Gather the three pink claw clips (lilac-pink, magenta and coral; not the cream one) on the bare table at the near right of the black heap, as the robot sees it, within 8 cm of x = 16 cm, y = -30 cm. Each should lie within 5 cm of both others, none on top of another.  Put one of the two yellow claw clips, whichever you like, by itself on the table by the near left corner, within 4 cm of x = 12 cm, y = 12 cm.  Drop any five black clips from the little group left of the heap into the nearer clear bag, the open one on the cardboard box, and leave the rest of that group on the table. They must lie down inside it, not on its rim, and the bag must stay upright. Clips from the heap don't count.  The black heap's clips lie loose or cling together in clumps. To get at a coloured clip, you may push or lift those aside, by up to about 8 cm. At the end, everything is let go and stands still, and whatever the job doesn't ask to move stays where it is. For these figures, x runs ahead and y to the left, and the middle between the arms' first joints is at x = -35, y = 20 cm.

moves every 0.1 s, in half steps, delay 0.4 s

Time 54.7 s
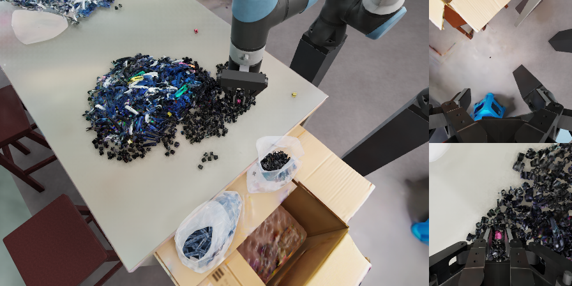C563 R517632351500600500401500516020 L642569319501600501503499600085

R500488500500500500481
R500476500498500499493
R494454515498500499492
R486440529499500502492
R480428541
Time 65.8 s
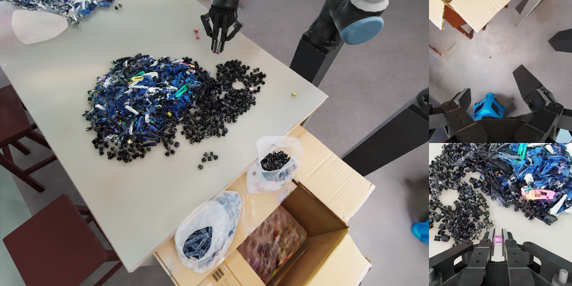C563 R497627406478587455410500543009 L642569319501600501503499600085

hold
hold
hold
hold
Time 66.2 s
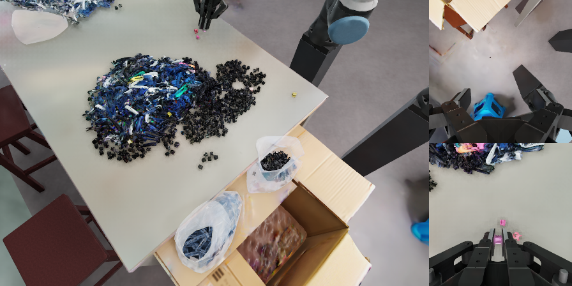C563 R491629426471587459418500557009 L642569319501600501503499600085

hold
R500512500
R500524500
R500524500
R501514498
R501504498498500499514
R502504501499500497510
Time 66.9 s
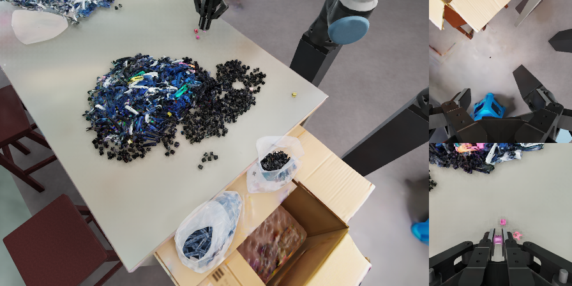C563 R491631426471587459418499557009 L642569319501600501503499600085

R502492501501500498510
R500480500
R506454510
R512440520
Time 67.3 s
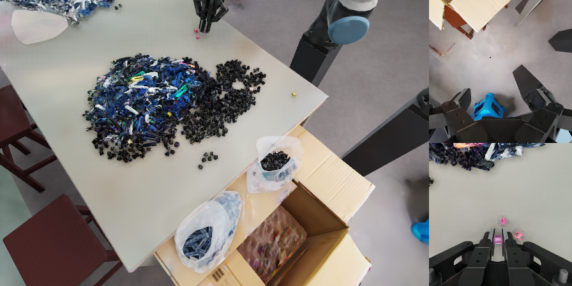C563 R491632426471586459418500557017 L642569319501600501503499600085

R517430527
R515430527
R508450518499500502540
R502472508499500502540
